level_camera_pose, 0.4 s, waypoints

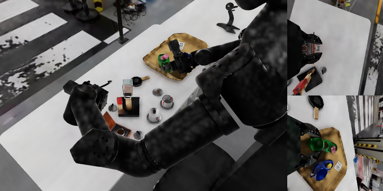R 151 865 912, -23 71 67, 90 -9 42, 60. L -233 807 486, -23 97 11, 45 0 89, 38. Camera 918, 0 79 62, 100 0 0
R538716478477571567590491542060 L442702372477597511545500589038

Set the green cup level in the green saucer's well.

R538715478477571566590491542019 L442702372477597512545500589038
